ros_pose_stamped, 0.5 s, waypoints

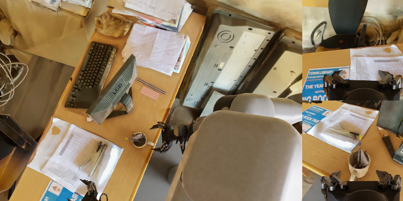R 211 -103 112, 59 31 -74, 46 -89 0, 89. L 428 219 141, 83 -10 -55, -13 -99 -2, 89. Camera 163 19 1378, 9 -22 -97, -92 -39 0
right_pose: {position: {x: 0.2113, y: -0.1026, z: 0.1121}, orientation: {x: -0.907, y: -0.224, z: -0.348, w: 0.084}}
right_gripper: {position: 0.0894}
left_pose: {position: {x: 0.4282, y: 0.2191, z: 0.1409}, orientation: {x: 0.878, y: -0.064, z: 0.473, w: 0.021}}
left_gripper: {position: 0.0894}

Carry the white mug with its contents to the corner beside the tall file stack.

right_pose: {position: {x: 0.2684, y: -0.0796, z: 0.0561}, orientation: {x: -0.906, y: -0.223, z: -0.349, w: 0.085}}
